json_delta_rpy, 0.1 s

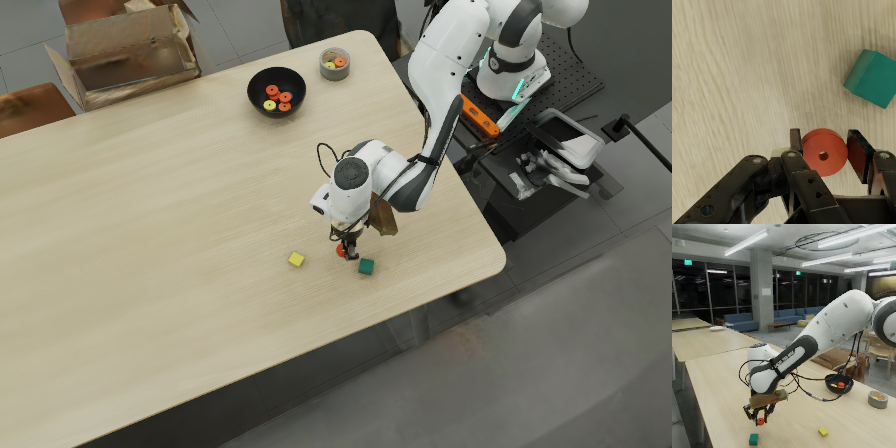R 683 217 49, 0 1 -100, 36 93 1, 35. Camera 1014 682 1303, -25 -38 -89, -85 53 0

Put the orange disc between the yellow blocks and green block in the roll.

{"arm": {"position": {"x": -11.5, "y": -21.1, "z": 4.9}, "rotation": {"roll": -0.1, "pitch": 0.0, "yaw": 0.3}, "grip": 0.00}}
